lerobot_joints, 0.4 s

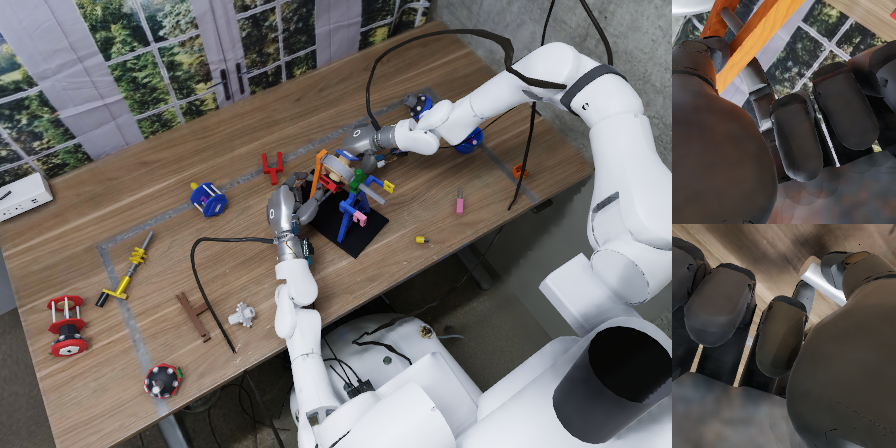R joints 45 -34 -152 -86 23 -1 -19, 609 -161 28, 5 1 -100, -98 -17 -5, 11, tips -52 -145 231, -54 -165 234, -24 -130 145, -1 -129 144, 15 -131 138. L joints 56 8 19 -80 24 -20 9, 570 -33 133, 27 -93 -26, 96 27 1, 10, tips -51 159 218, -52 177 218, -26 152 124, -7 162 127, 13 158 114. Camera -15 290 1093, 42 -27 -87, -54 -84 0
{"right_j1.pos": 44.6, "right_j2.pos": -34.2, "right_j3.pos": -152.4, "right_j4.pos": -86.0, "right_j5.pos": 23.0, "right_j6.pos": -1.4, "right_j7.pos": -19.3, "right_grip.pos": 11, "right_thumb_x.pos": -52.4, "right_thumb_y.pos": -144.7, "right_thumb_z.pos": 231.1, "right_index_x.pos": -53.6, "right_index_y.pos": -164.9, "right_index_z.pos": 233.6, "right_middle_x.pos": -24.3, "right_middle_y.pos": -130.2, "right_middle_z.pos": 144.8, "right_ring_x.pos": -1.3, "right_ring_y.pos": -129.1, "right_ring_z.pos": 144.3, "right_little_x.pos": 15.1, "right_little_y.pos": -131.5, "right_little_z.pos": 138.4, "left_j1.pos": 55.6, "left_j2.pos": 8.4, "left_j3.pos": 19.2, "left_j4.pos": -80.4, "left_j5.pos": 23.8, "left_j6.pos": -20.0, "left_j7.pos": 9.3, "left_grip.pos": 11, "left_thumb_x.pos": -50.6, "left_thumb_y.pos": 158.7, "left_thumb_z.pos": 217.7, "left_index_x.pos": -51.5, "left_index_y.pos": 177.0, "left_index_z.pos": 218.2, "left_middle_x.pos": -25.7, "left_middle_y.pos": 152.1, "left_middle_z.pos": 124.4, "left_ring_x.pos": -7.4, "left_ring_y.pos": 162.0, "left_ring_z.pos": 127.1, "left_little_x.pos": 13.5, "left_little_y.pos": 157.7, "left_little_z.pos": 113.7}

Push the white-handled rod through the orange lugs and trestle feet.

{"right_j1.pos": 44.8, "right_j2.pos": -34.0, "right_j3.pos": -152.2, "right_j4.pos": -86.8, "right_j5.pos": 23.2, "right_j6.pos": -1.6, "right_j7.pos": -19.3, "right_grip.pos": 0, "right_thumb_x.pos": -52.5, "right_thumb_y.pos": -144.5, "right_thumb_z.pos": 231.3, "right_index_x.pos": -53.4, "right_index_y.pos": -164.3, "right_index_z.pos": 233.4, "right_middle_x.pos": -24.3, "right_middle_y.pos": -130.2, "right_middle_z.pos": 144.8, "right_ring_x.pos": -1.3, "right_ring_y.pos": -129.1, "right_ring_z.pos": 144.4, "right_little_x.pos": 15.1, "right_little_y.pos": -131.5, "right_little_z.pos": 138.4, "left_j1.pos": 55.6, "left_j2.pos": 8.4, "left_j3.pos": 19.2, "left_j4.pos": -80.4, "left_j5.pos": 23.8, "left_j6.pos": -20.0, "left_j7.pos": 9.3, "left_grip.pos": 0, "left_thumb_x.pos": -50.8, "left_thumb_y.pos": 158.4, "left_thumb_z.pos": 217.9, "left_index_x.pos": -51.4, "left_index_y.pos": 176.8, "left_index_z.pos": 218.1, "left_middle_x.pos": -25.7, "left_middle_y.pos": 152.1, "left_middle_z.pos": 124.4, "left_ring_x.pos": -7.4, "left_ring_y.pos": 162.0, "left_ring_z.pos": 127.1, "left_little_x.pos": 13.5, "left_little_y.pos": 157.7, "left_little_z.pos": 113.7}
